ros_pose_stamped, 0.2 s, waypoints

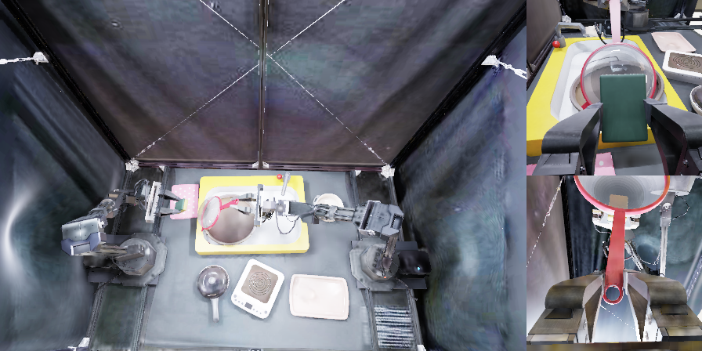R 163 94 234, 5 100 1, -100 5 -8, 16. L 170 301 171, -3 -98 -19, -100 3 1, 34. Camera -226 2 1241, 45 -1 -90, 2 -100 2
right_pose: {position: {x: 0.1633, y: 0.0941, z: 0.2336}, orientation: {x: -0.506, y: 0.489, z: 0.469, w: 0.533}}
right_gripper: {position: 0.0159}
left_pose: {position: {x: 0.1698, y: 0.3015, z: 0.1712}, orientation: {x: 0.541, y: -0.549, z: 0.442, w: 0.459}}
left_gripper: {position: 0.0342}

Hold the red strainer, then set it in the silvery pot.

right_pose: {position: {x: 0.1603, y: 0.0940, z: 0.2318}, orientation: {x: -0.514, y: 0.485, z: 0.464, w: 0.534}}
right_gripper: {position: 0.0000}
left_pose: {position: {x: 0.1683, y: 0.3007, z: 0.1701}, orientation: {x: 0.541, y: -0.553, z: 0.436, w: 0.460}}
left_gripper: {position: 0.0008}
